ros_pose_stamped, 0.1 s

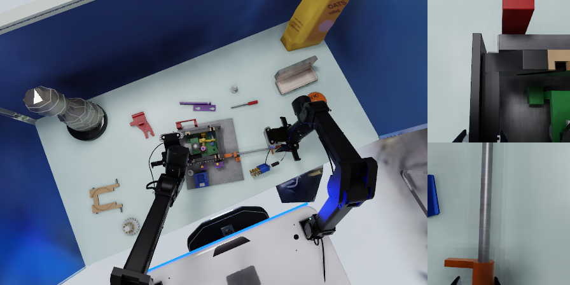R 311 -300 26, -18 49 -85, 93 -21 -32, 22. L 436 46 60, 54 -12 -83, -21 -98 1, 22. Camera 284 -35 968, 14 -6 -99, -37 -93 0
right_pose: {position: {x: 0.3107, y: -0.3002, z: 0.0265}, orientation: {x: -0.773, y: -0.574, z: -0.076, w: 0.261}}
right_gripper: {position: 0.0219}
left_pose: {position: {x: 0.4359, y: 0.0456, z: 0.0598}, orientation: {x: 0.952, y: -0.099, z: 0.287, w: 0.035}}
left_gripper: {position: 0.0218}

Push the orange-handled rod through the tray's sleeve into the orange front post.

right_pose: {position: {x: 0.3137, y: -0.3031, z: 0.0247}, orientation: {x: -0.769, y: -0.590, z: -0.109, w: 0.221}}
right_gripper: {position: 0.0220}
left_pose: {position: {x: 0.4359, y: 0.0455, z: 0.0600}, orientation: {x: 0.952, y: -0.100, z: 0.286, w: 0.035}}
left_gripper: {position: 0.0208}
